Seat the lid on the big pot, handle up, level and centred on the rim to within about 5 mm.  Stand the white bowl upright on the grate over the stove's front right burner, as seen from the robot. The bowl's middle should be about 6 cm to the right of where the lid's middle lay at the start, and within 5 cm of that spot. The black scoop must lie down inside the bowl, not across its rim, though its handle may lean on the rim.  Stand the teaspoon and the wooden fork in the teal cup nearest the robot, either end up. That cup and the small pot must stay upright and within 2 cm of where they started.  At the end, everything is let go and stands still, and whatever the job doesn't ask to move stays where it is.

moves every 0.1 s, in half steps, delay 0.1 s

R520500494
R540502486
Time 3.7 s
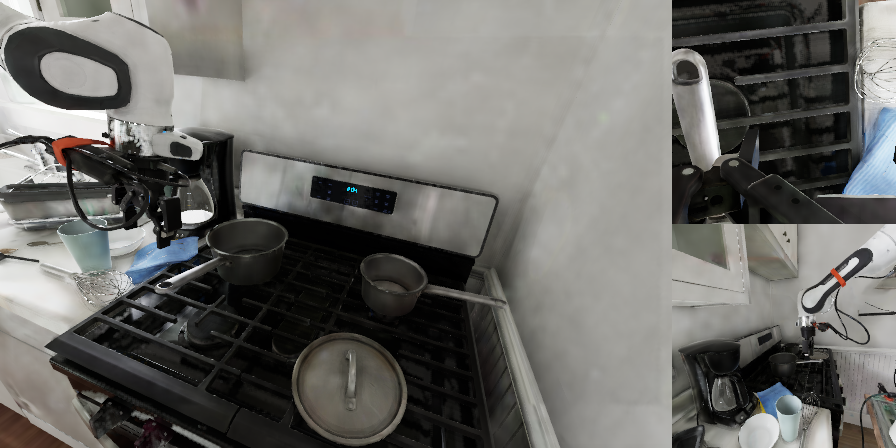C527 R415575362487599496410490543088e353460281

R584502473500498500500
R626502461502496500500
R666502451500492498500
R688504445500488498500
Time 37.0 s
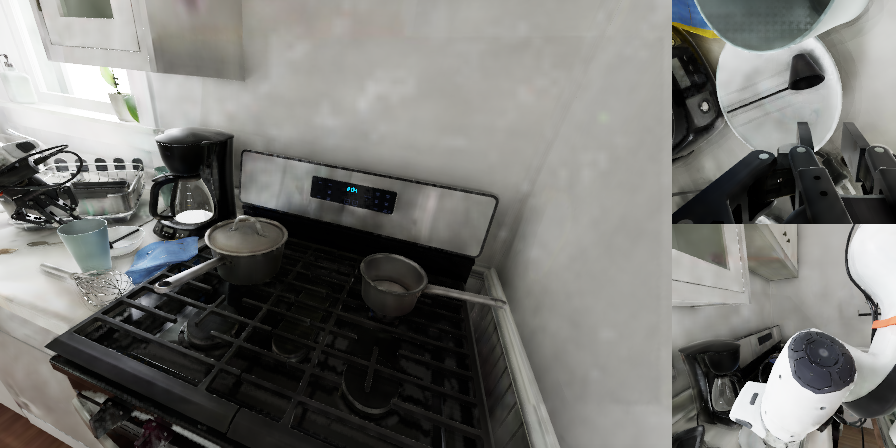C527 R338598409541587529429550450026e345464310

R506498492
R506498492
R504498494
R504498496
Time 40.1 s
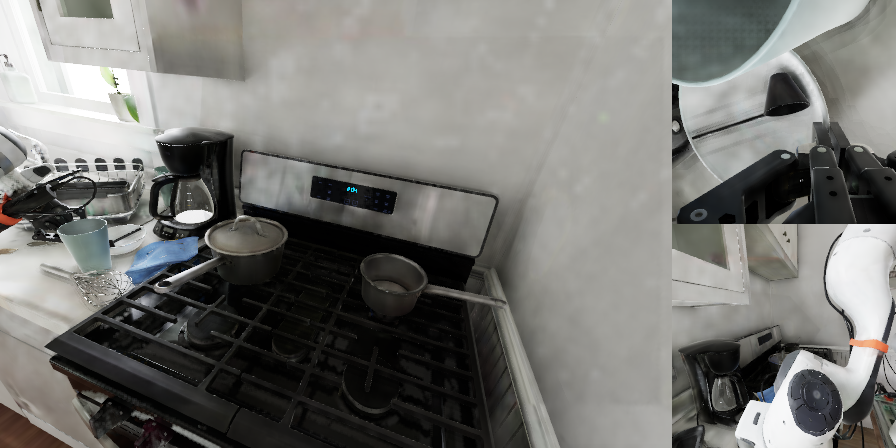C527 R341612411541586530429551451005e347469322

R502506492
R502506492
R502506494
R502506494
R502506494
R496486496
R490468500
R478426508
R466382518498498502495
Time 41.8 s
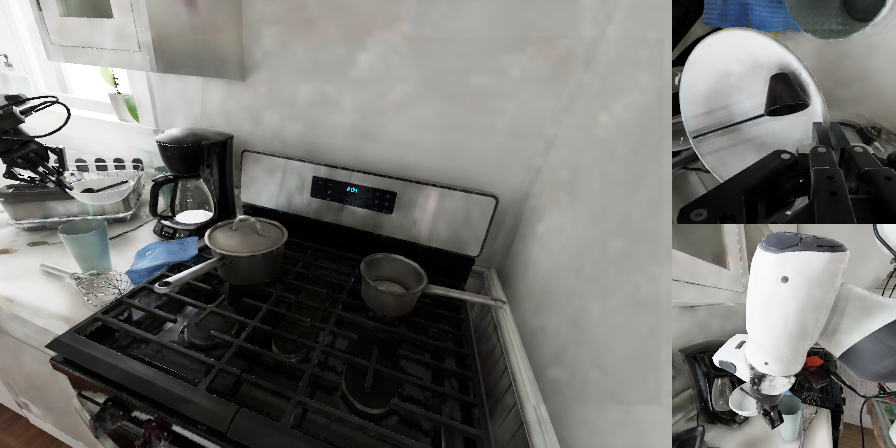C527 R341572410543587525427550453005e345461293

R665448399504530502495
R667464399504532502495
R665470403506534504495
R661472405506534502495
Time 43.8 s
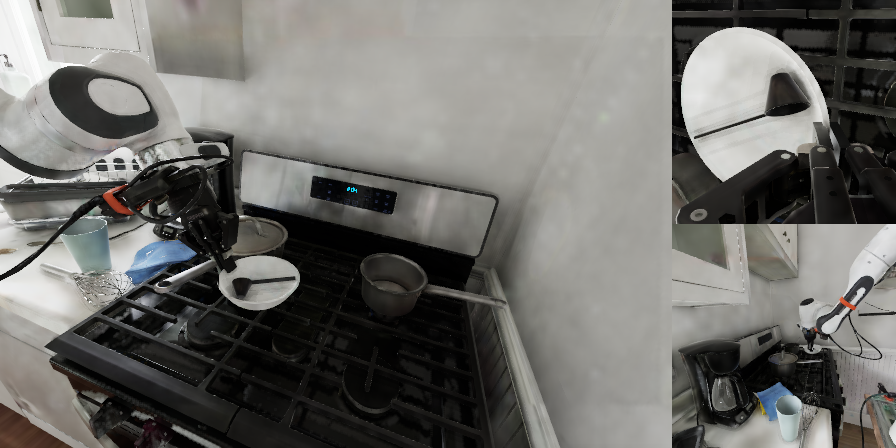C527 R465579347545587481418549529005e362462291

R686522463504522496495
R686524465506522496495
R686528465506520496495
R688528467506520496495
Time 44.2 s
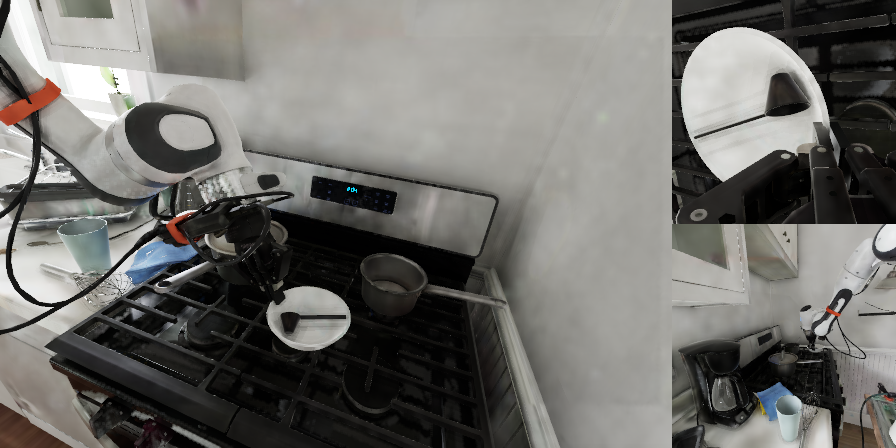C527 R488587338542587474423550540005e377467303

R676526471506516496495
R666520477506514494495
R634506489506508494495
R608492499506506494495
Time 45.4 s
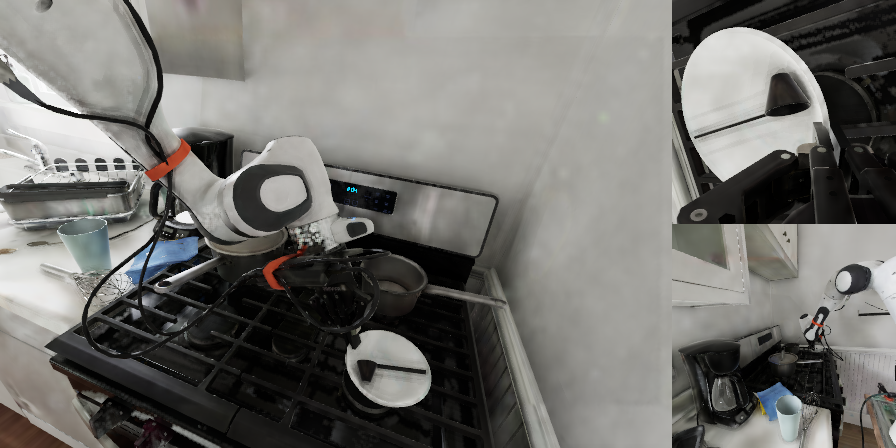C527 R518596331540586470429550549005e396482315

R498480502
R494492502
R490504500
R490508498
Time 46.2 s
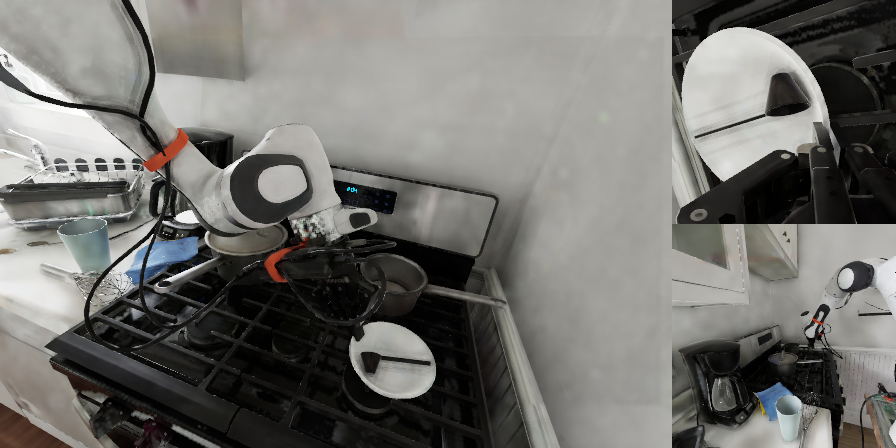C527 R518593332541587472429550550005e395480314

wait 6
R498518500
R496536500
R496548502
R500554502
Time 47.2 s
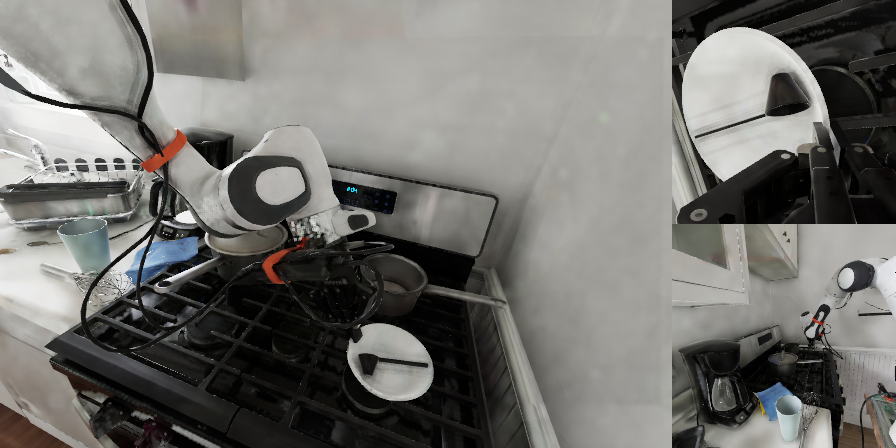C527 R516595331540587472428549550005e395481314

R508552504
R512548504
R514534502
R516524502498502496495
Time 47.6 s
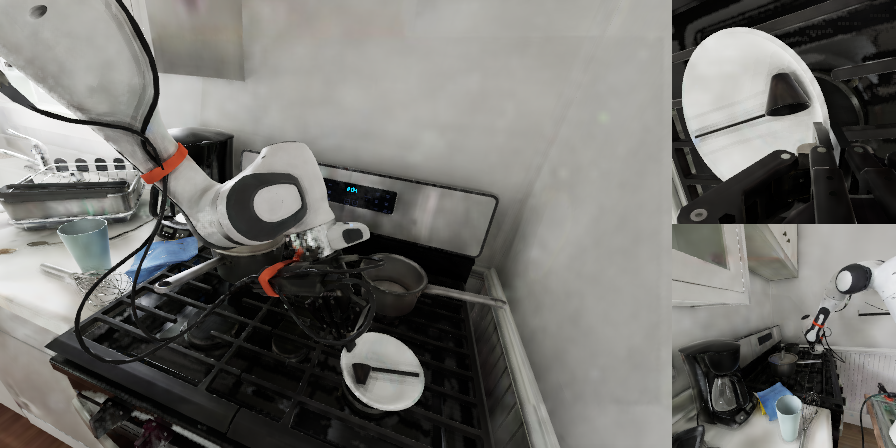C527 R515601332539588472428548550005e397482315

R516514500498502494495
R518508500498502494495
R518508500498502494521
R518508500498502494521
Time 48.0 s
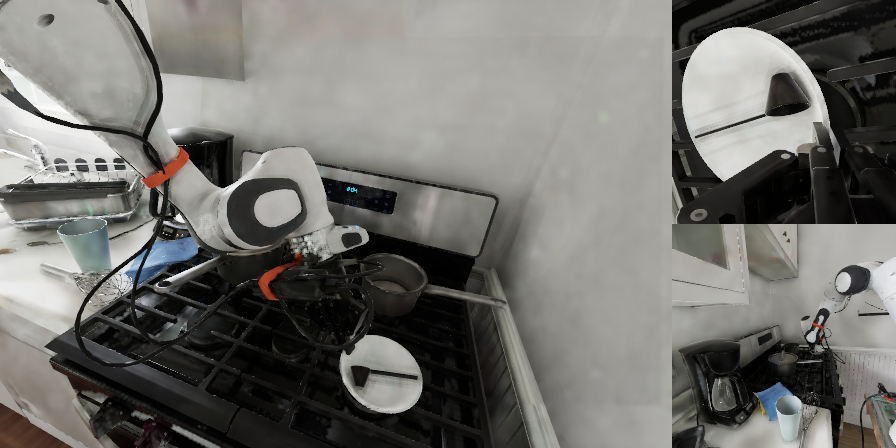C527 R515602332539588473428548550007e397483316

R516506500496502496519
R514506500496502496509
R510506502
R506504502
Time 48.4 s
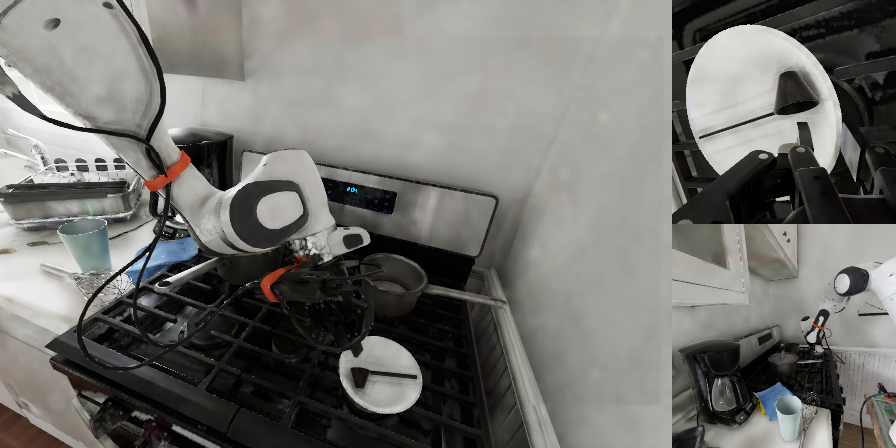C527 R517603332541587472429550550026e398484317

R502502502
hold
hold
R498498498
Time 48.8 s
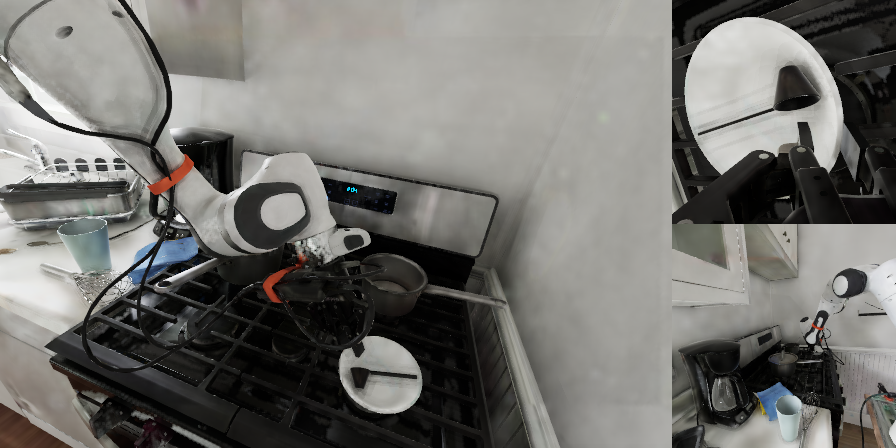C527 R518603332541586471430550550026e398484318

R498498498
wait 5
R484484506
R472468516
R460428524
R448392528
R432376531502502504500
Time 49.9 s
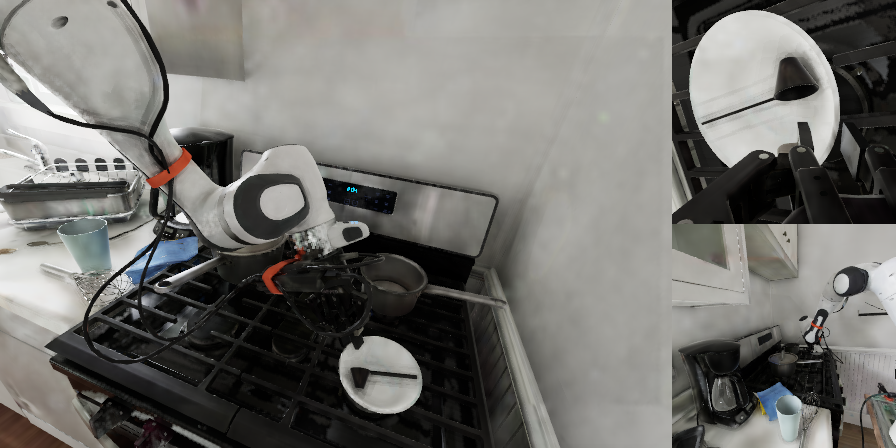C527 R517599335542586471430551550026e396482317

R418376531504504508500
R386410547508508514500
R358444563514510518500
R331474583518514522500
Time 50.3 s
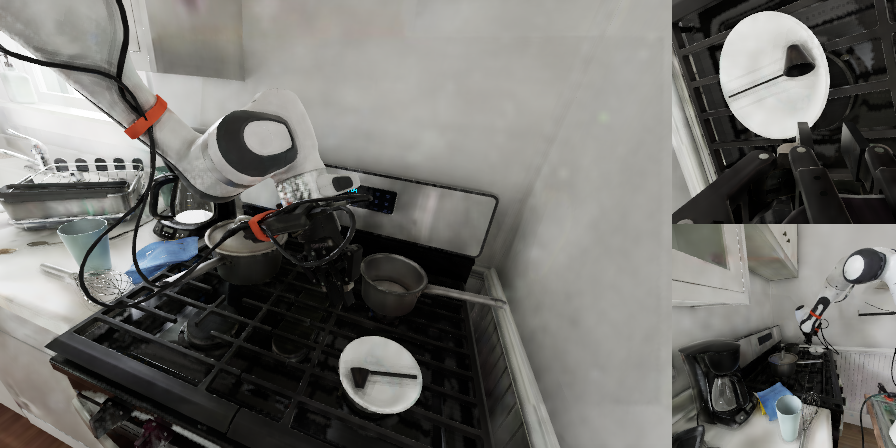C527 R507580342539587470430549552026e385474313

R317486593518516524500
R311488593518516524500
R311486591520516522500
R309484585520516520500
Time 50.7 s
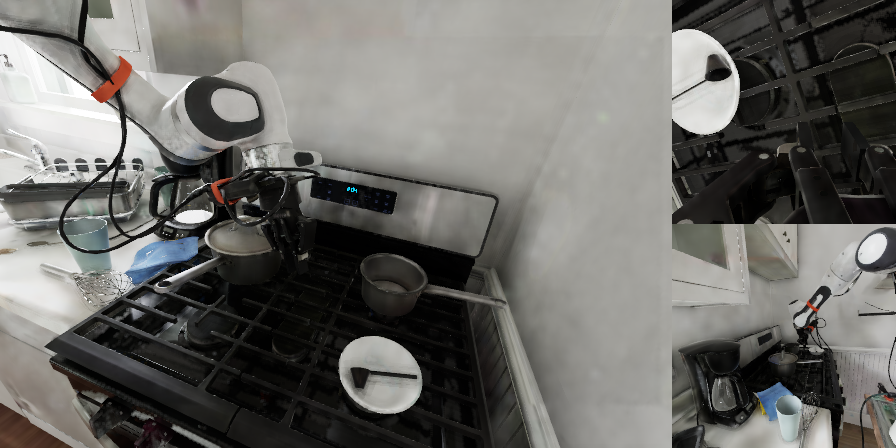C527 R483578358529592474431539561026e376469310

R309482581520518520500
R307482577518518520500
R307484575518516520500
R307484571516516520500
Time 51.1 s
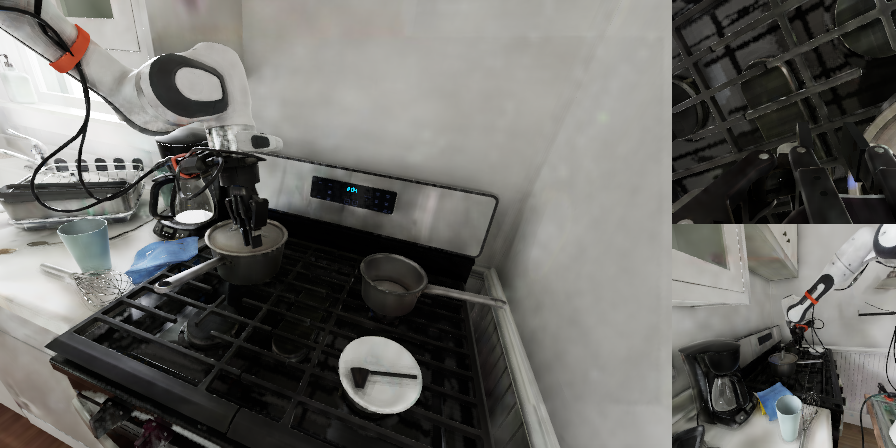C527 R458575372519596480434528569026e369465306

R308486567516516518500
R308488563514516518500
R308488561514514516500
R306490557512514516500
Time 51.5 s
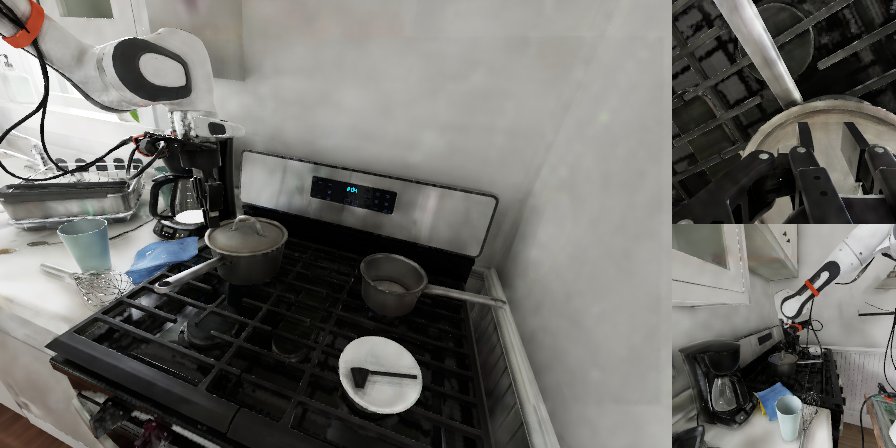C527 R432573384512598485437519575026e362463302

R306490553510514516500
R306492547510514516500
R306492543508512514500
R308498541508512516500
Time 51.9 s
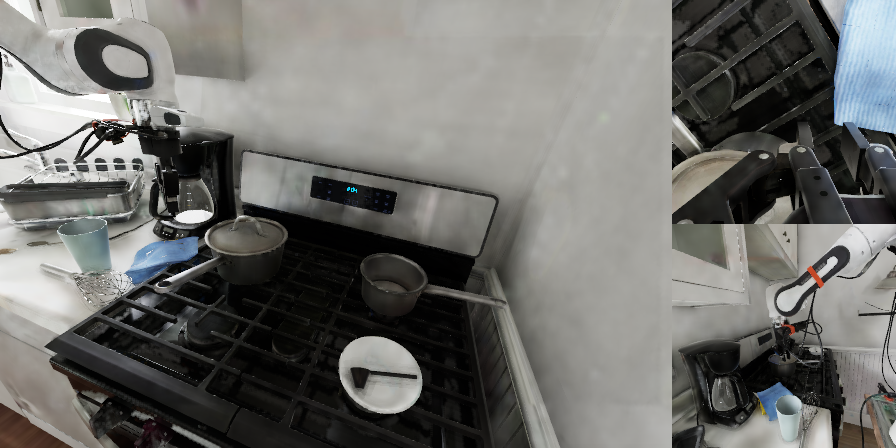C527 R408572394506599488441513579026e358462300

R308502539506512516500
R310512537504514518500
R312522539504516520500
R316536539504518524500
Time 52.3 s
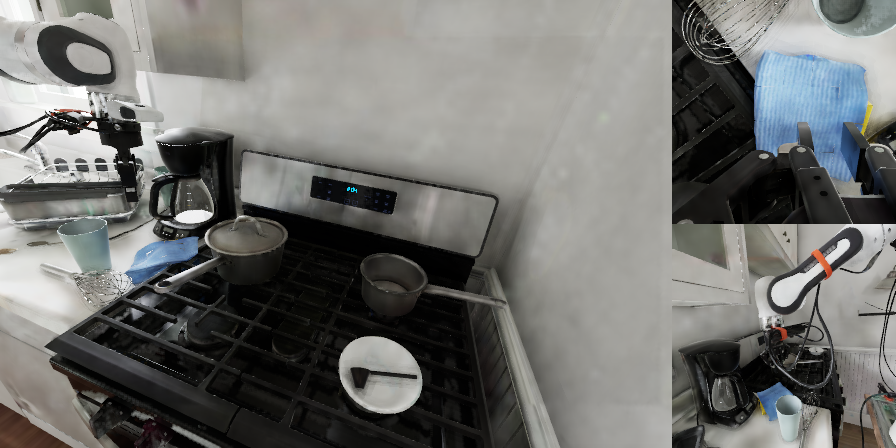C527 R380572402499600491444507583026e354461300

R320550545502520526500
R330570551502522530500
R334586555502522534500
R344604555502524538500
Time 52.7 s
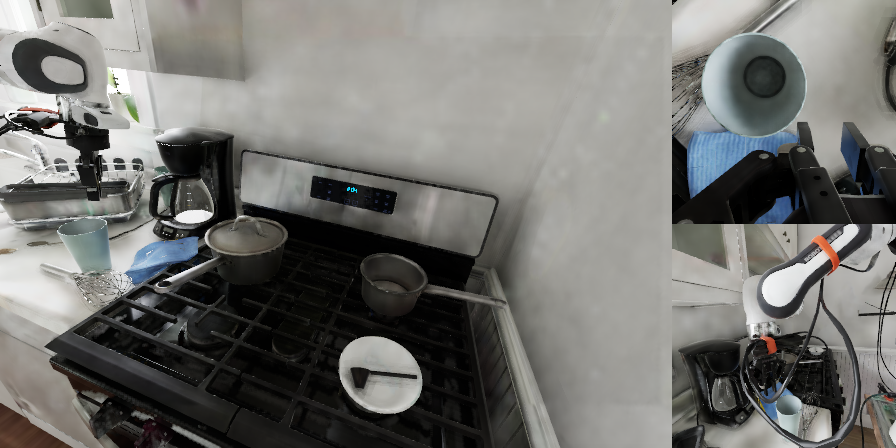C527 R354577408487599493451500587026e352462304

R352616555502526540500
R374618551502524540500
R390616545502524538500
R422592537502516530500
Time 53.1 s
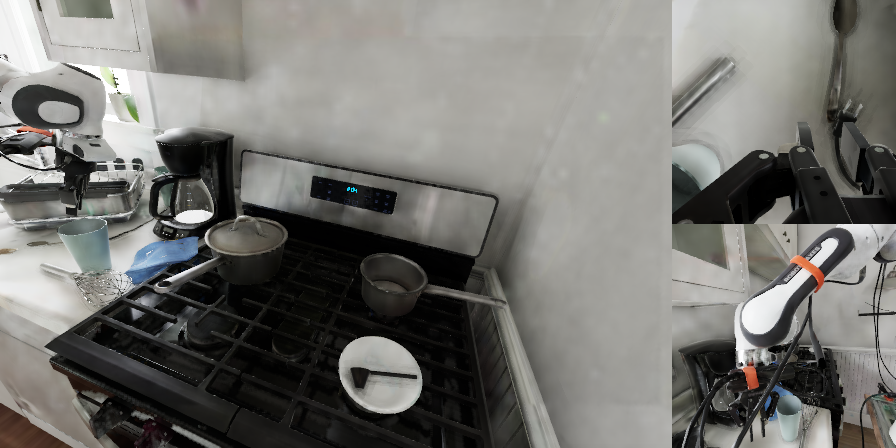C527 R332593414468595496463492593026e352466316

R446570532504512524500
R468538528504506516500
R482516522506504510500
R488504518506502508500
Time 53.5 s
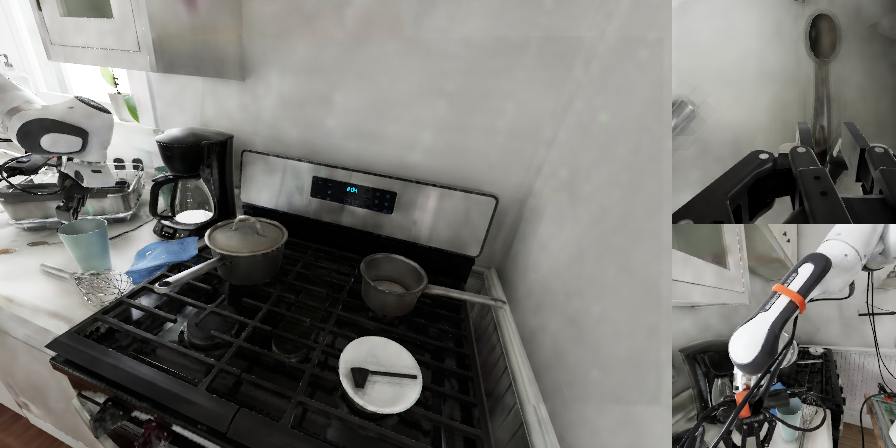C527 R324604417458591497470490595026e352470325

R492498514506500506500
R492500510506500506500
R492500510504500504500
R496502506
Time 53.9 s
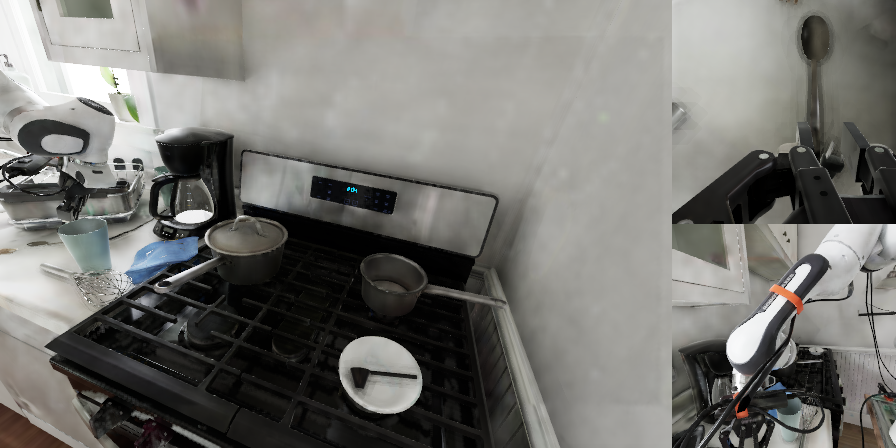C527 R323603418457590498471488595026e353471326

R498504504
R500504504
hold
hold
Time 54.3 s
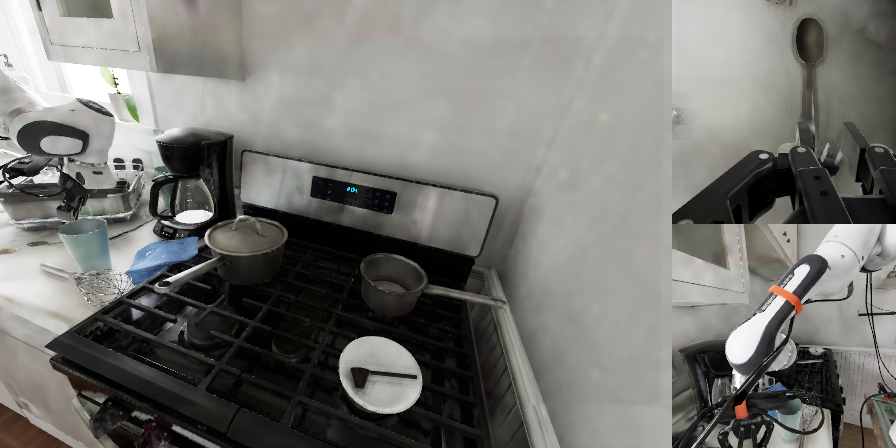C527 R323603419456590499471487595026e353471326

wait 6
R494518498494496498500
R486536498488492496500
R476560498482486494500
R470578498474482490500
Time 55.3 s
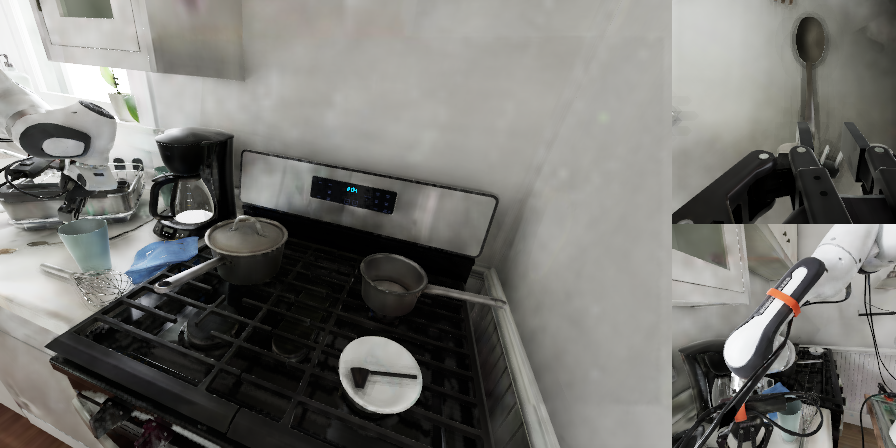C527 R322606419456590497469488594026e353472329

R474572500476486492500
R482560502480490492500
R494544502486496494500
R502532498490498494500
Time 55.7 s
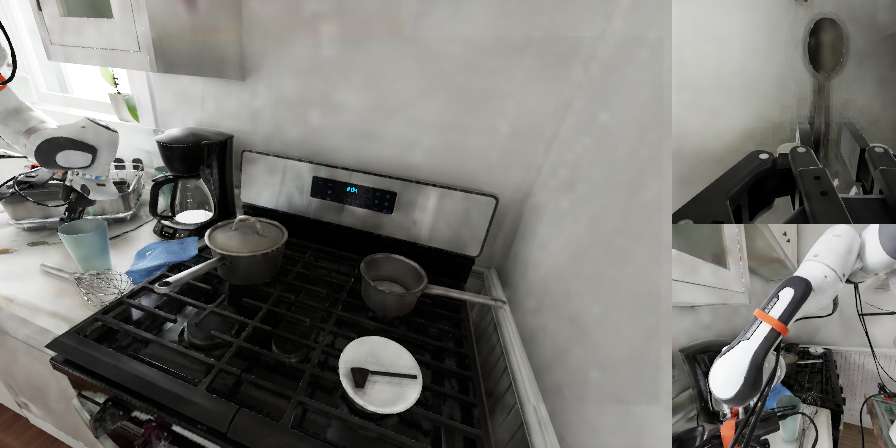C527 R317617419458590486462496592026e353479338

R506524496492500494500
R506522494494500492500
R506514494494500492500
R506512494496498492500
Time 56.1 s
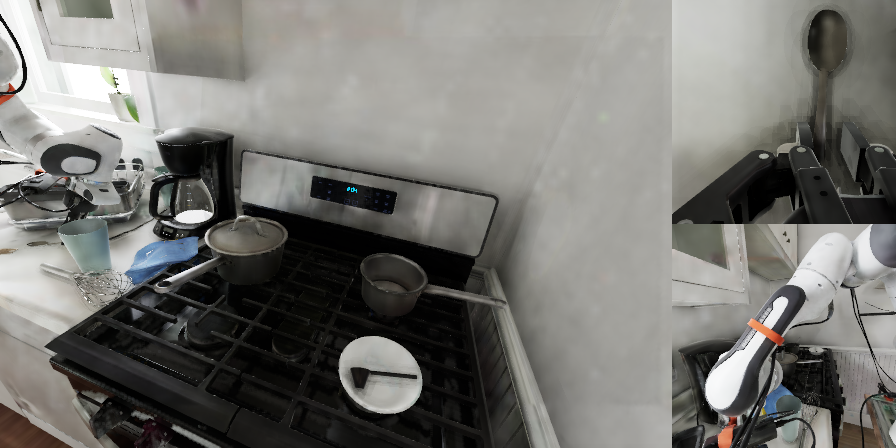C527 R317619419458590485462497592026e353481340

R506512494496498492500
R506512494496500492500
R506512494496500492500
R506512494496500492500
R506512494496498494474
R506512494496500494474
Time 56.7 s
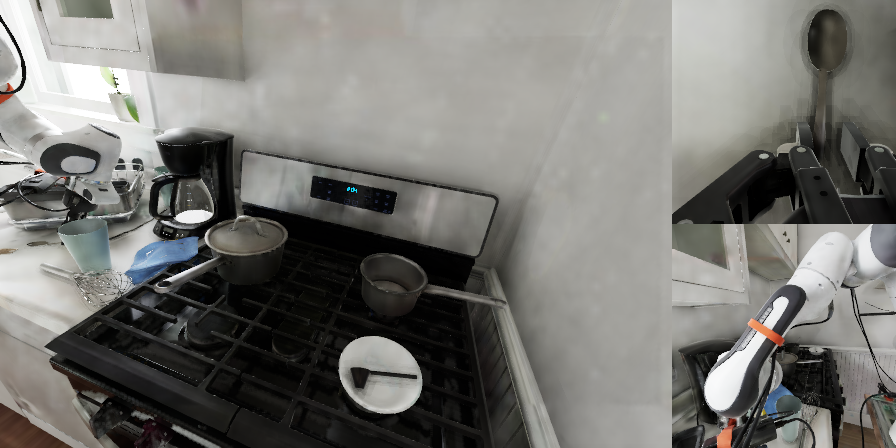C527 R317619419459590485462498592024e352481340

R506512494496500496478
R504512494498500496488
R504512494498500496490
R504512494498500496490
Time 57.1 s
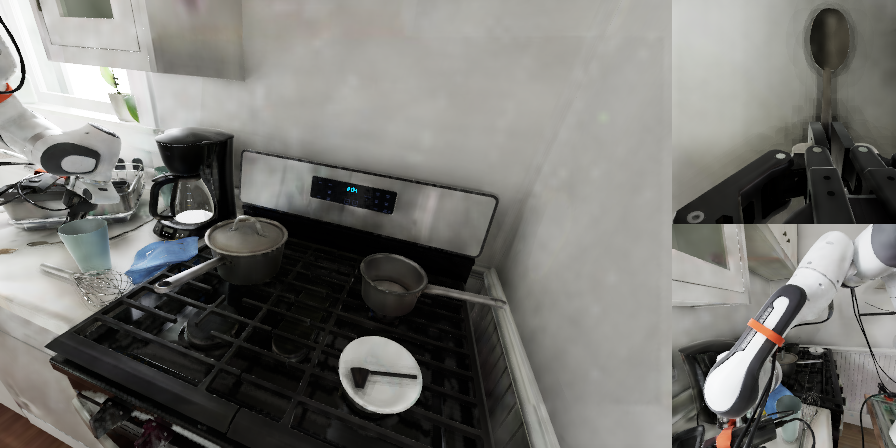C527 R317619419460590484462499592010e352481340

R504512494498500496490
R504512494
R504512494
R504512494
R504512494
R504512494
R504512494
R504512494
R504512494
R504512494
R504512494
R504512494
R504512494
R510506476
R514500456
R520484440
R527468426
R532436434500500494490
R536402454502500492490
R542368462508500476490
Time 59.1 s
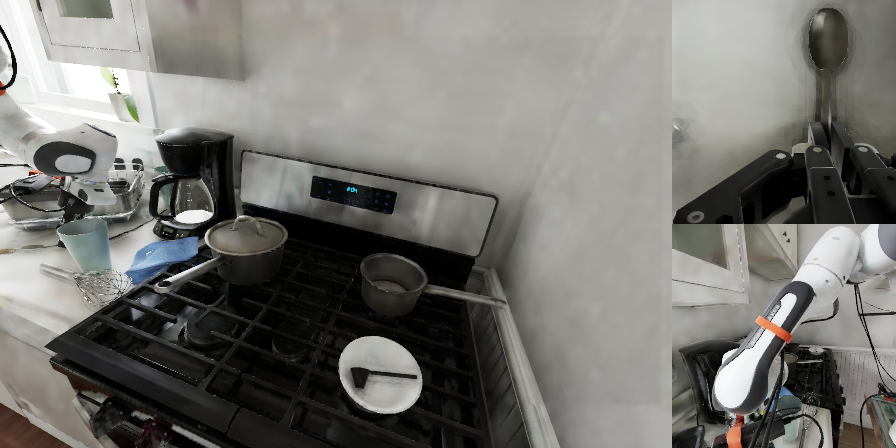C527 R320616413461591484462500592010e351476334

R546348460512500462490
R552330450516502446490
R554318440520504438490
R565316430522504434490
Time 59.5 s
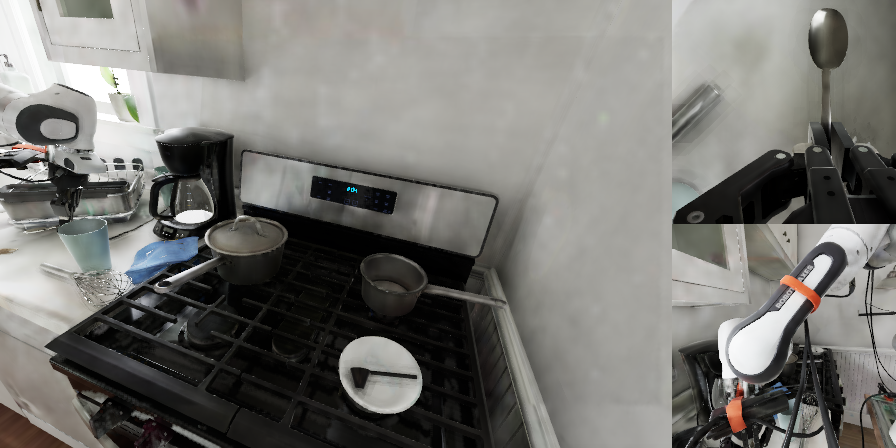C527 R326599414479597489461502592010e349469322

R577318427523506432490
R599336423527506430490
R613354421529508428490
R623388419533506422490
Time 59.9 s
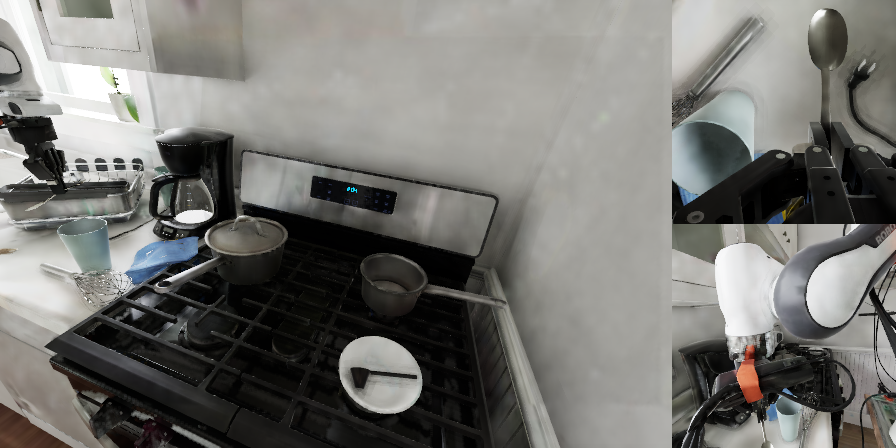C527 R336573409514599502462503593010e347461299

R629414417535506418490
R627442421535504422490
R621462427533504426490
R598476437524504442490
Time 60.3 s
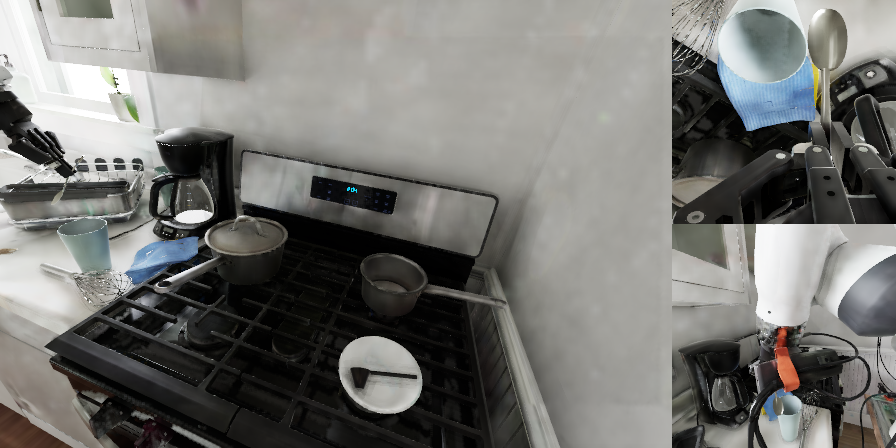C527 R354559401554582519464501593010e344461281

R578484449518504456490
R552488460512504472490
R536488470508504484490
R524488476504502490490
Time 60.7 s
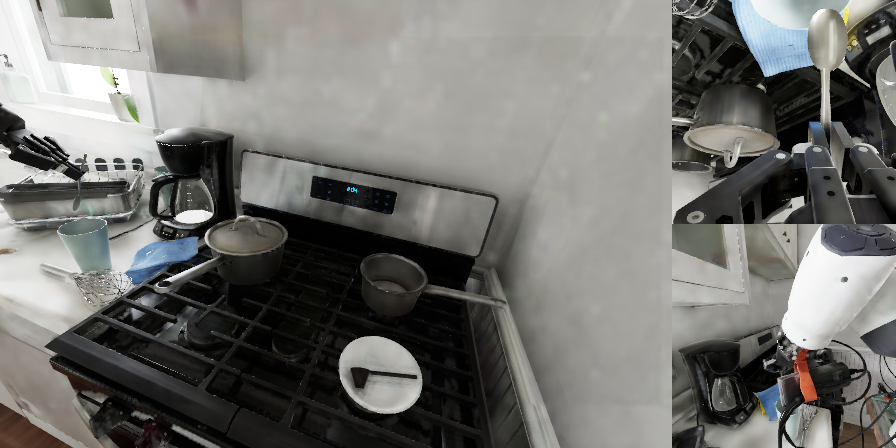C527 R362559397567570525465500594010e342461275

R520490480502502492490
R518490482502502492490
R518492480500502494490
R516494482
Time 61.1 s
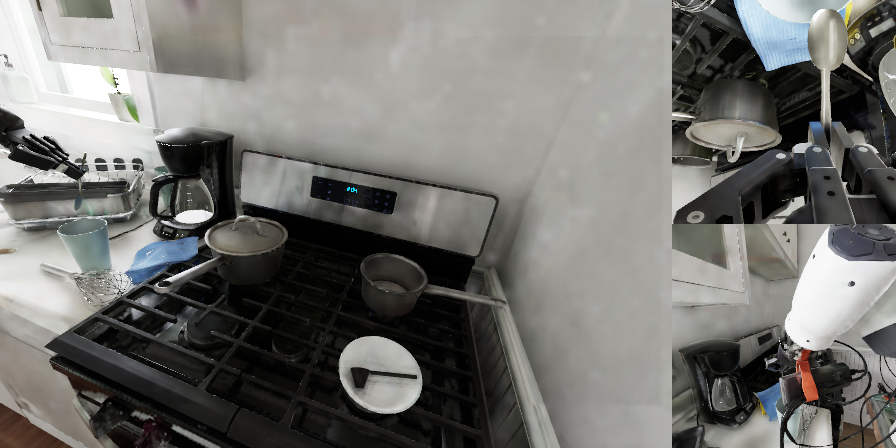C527 R363558396568569525466500594010e341462273

R512494486
R506496492
R502498496
hold
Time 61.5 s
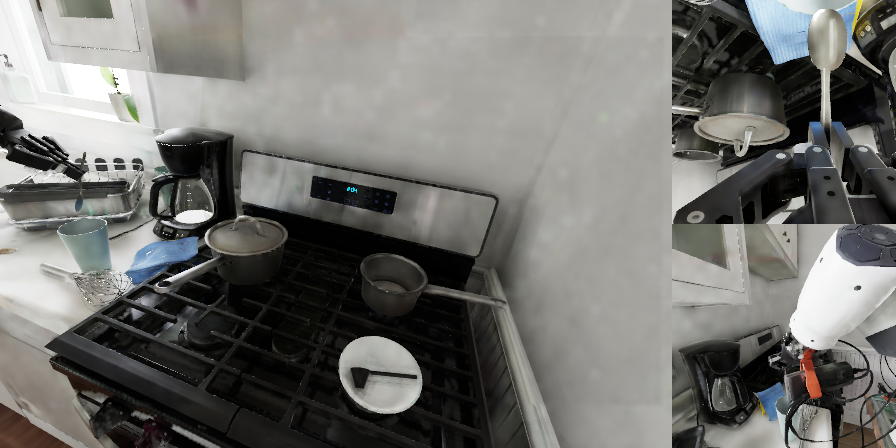C527 R364557394569568525467500594010e340462271

hold
R498502504
R498502504
R498502504
R498502504
R498502504
R498502504
R498502504
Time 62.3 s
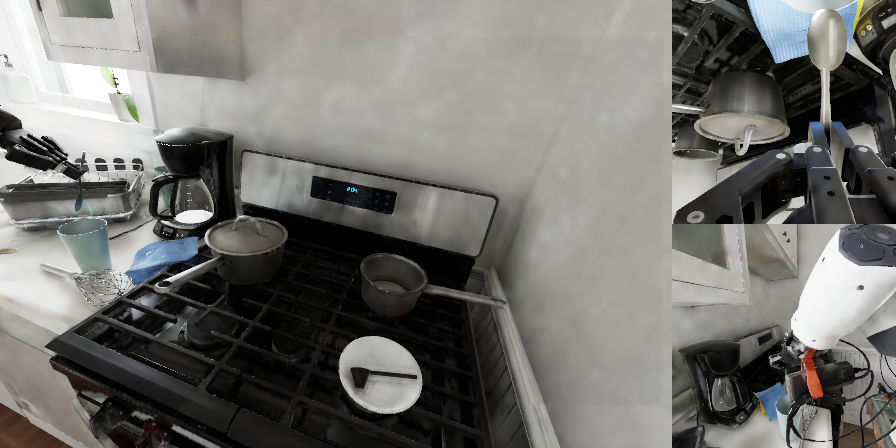C527 R364557394569568525466500594010e340462271

R496522504
R494544502
R490582502
R488616502
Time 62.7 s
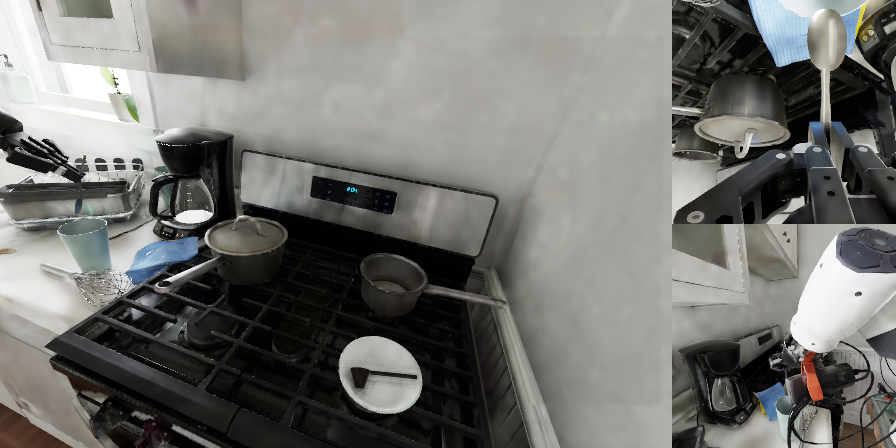C527 R364559394569568524466502594010e340462273

R484640500
R482650500
R482630500504502504490
R484608502506502506490
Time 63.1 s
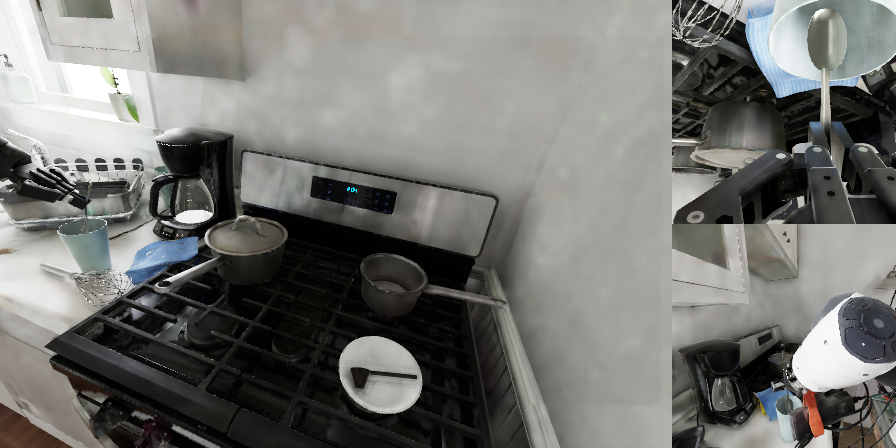C527 R363579393570567524466503594010e341461286

R486582504506502506490
R486562506506502506490
R488540506506502504490
R488522508506500504490
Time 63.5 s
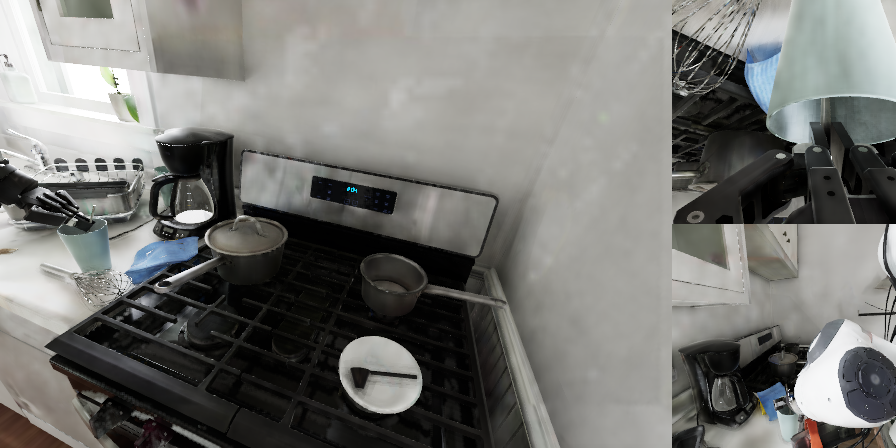C527 R362589392570567523466503594010e343461296

R490512510506500504514
R492504508506500504514
R494504508506500504514
R494504506506500504505
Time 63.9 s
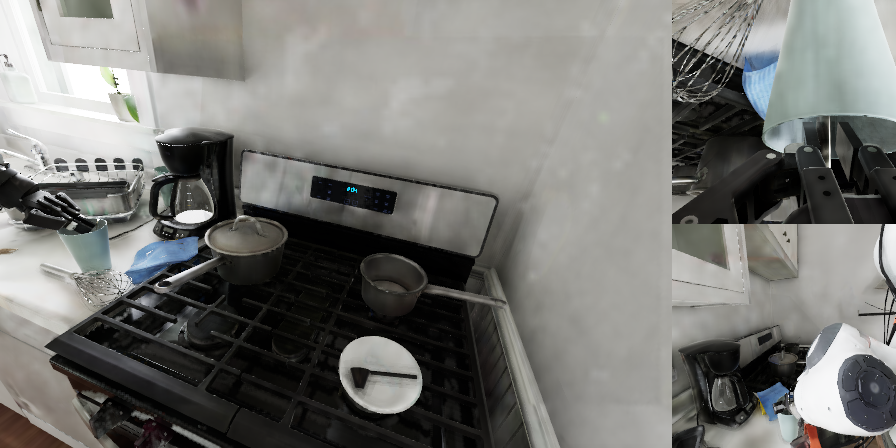C527 R361590393570568523466503594021e343461298

R494506504506500504500
R496504502
R498504498
R500504496
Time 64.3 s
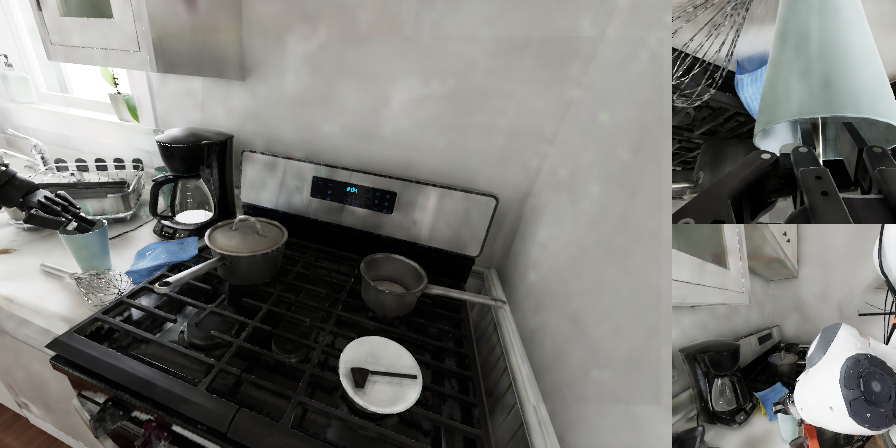C527 R361590394569568525466500594024e343461298

R500504496
R502502496
R502502496
hold
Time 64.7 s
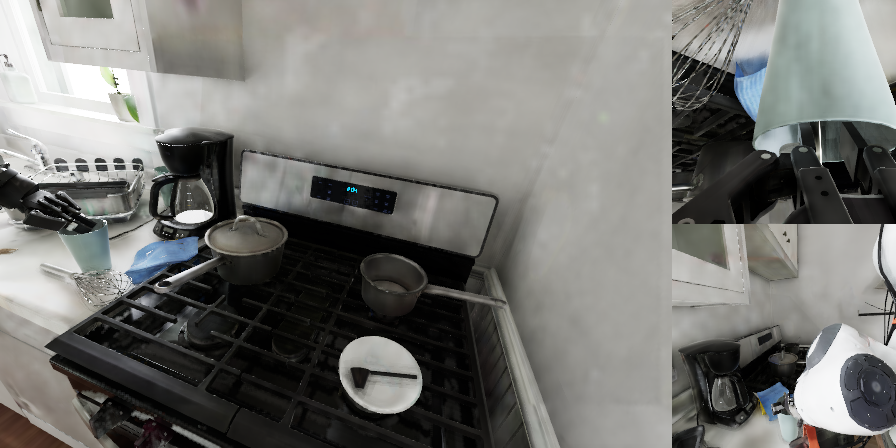C527 R361591394569568525466500594024e343461298

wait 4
R492480498
R484460494
R468434494498502504520
R452412492496502508520
R436418502490502520517
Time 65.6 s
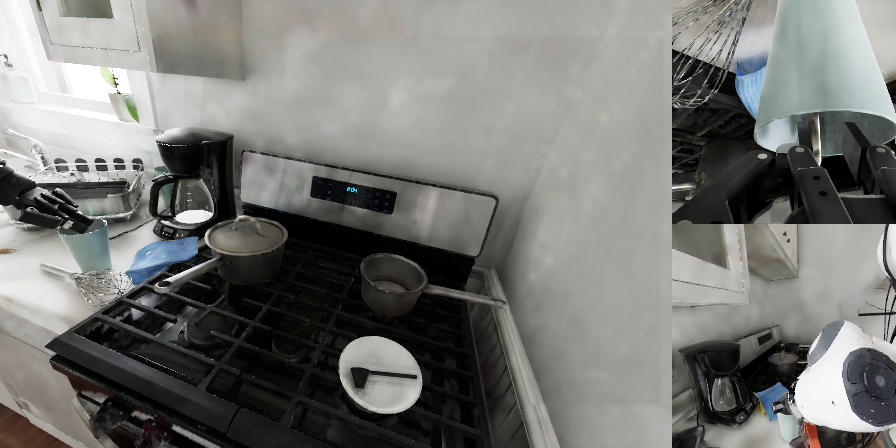C527 R359588393568569525467499594032e342461295

R428436511484502530507
R412458523476506550500
R398478535470508566500
R382494543467508578500
